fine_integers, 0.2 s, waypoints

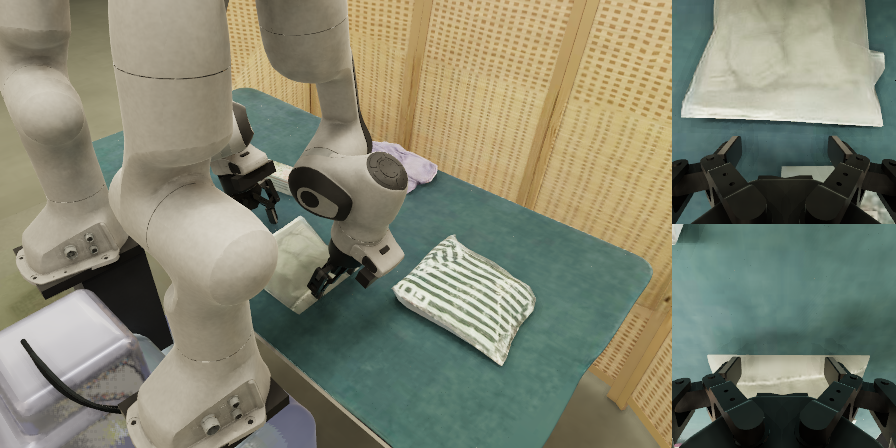R 286 -199 18, -2 34 -94, -100 -6 0, 85. L 268 25 25, 5 -31 -95, -100 -7 -3, 85. Camera -196 -708 721, 54 56 -62, 72 -69 0
28568,-19858,1822,-20940,19745,3643,8474,26844,2495,2475,21318,-20042,3742,8483

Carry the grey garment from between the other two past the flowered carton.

28589,-19805,1585,-20959,19693,3706,8496,26798,2567,2429,21317,-20061,3771,8492
